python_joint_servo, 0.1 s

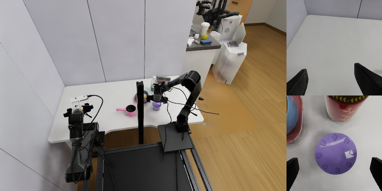R joints 49 85 -34 -37 39 94, 223 -177 93, 36 -11 -93, -29 -96 0, 106. L joints -3 0 -29 16 67 -16, 102 355 259, 83 19 -53, 24 -97 2, 73. Camera -554 60 963, 70 -11 -70, -16 -99 0
right.servo_j([0.852, 1.487, -0.595, -0.649, 0.678, 1.636])
right.gripper.move(0.106)
left.servo_j([-0.052, 0.003, -0.511, 0.275, 1.168, -0.275])
left.gripper.move(0.073)

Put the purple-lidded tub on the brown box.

right.servo_j([0.768, 1.657, -0.553, -0.871, 0.489, 1.831])
